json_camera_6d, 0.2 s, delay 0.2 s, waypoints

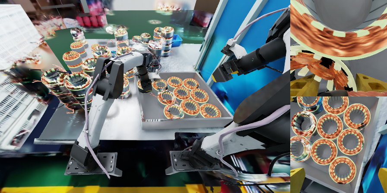R 335 -94 449, -23 24 94, 90 -33 30, 94. L 17 -65 726, 23 59 77, 19 75 -63, 44. Camera 567, 1 -64 -77
{"right": {"position": [0.335, -0.094, 0.449], "rotation": [-0.382, -0.914, 0.138, 0.896, -0.329, 0.299], "gripper": 0.094}, "left": {"position": [0.017, -0.065, 0.726], "rotation": [0.955, -0.293, -0.055, 0.194, 0.749, -0.633], "gripper": 0.044}}

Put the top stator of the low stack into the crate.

{"right": {"position": [0.335, -0.094, 0.448], "rotation": [-0.385, -0.911, 0.146, 0.897, -0.332, 0.293], "gripper": 0.094}, "left": {"position": [0.007, -0.076, 0.696], "rotation": [0.958, -0.287, -0.019, 0.209, 0.738, -0.642], "gripper": 0.045}}
